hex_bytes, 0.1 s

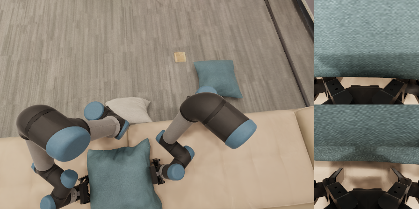R -17 1120 -88, -39 92 -5, -22 -4 98, 85. L -388 1115 -175, 38 92 12, 22 3 -97, 85. Camera 1534, 0 95 30, 100 0 0

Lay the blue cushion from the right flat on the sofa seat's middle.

7C58007FA8008008000007C38017FB800800800004
